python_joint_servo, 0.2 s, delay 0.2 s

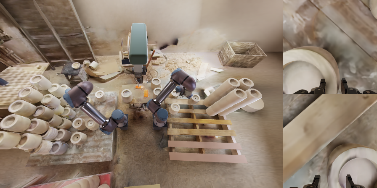R joints 39 -43 107 -154 -90 -6, 465 -596 28, 0 0 -100, 71 71 0, 45. L joints 143 -53 103 -140 -90 9, 259 797 136, 1 1 -100, -71 70 0, 28. Camera -356 -5 1403, 52 -1 -86, 0 -100 0
right.servo_j([0.679, -0.746, 1.873, -2.686, -1.567, -0.099])
right.gripper.move(0.045)
left.servo_j([2.498, -0.920, 1.798, -2.446, -1.568, 0.149])
left.gripper.move(0.028)

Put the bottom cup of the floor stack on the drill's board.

right.servo_j([0.679, -0.720, 1.865, -2.705, -1.567, -0.098])
left.servo_j([2.498, -0.969, 1.795, -2.392, -1.568, 0.149])
left.gripper.move(0.000)
